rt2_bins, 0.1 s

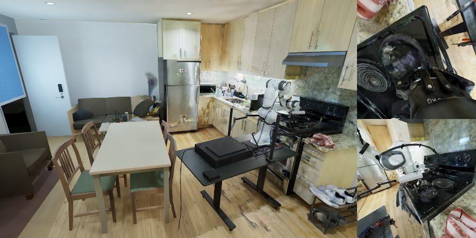R 478 -23 125, 9 -6 -99, -79 60 -11, 16. Camera -1745 -1291 899, 42 85 -32, 90 -44 0

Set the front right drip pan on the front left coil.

0 128 128 128 128 128 128 255
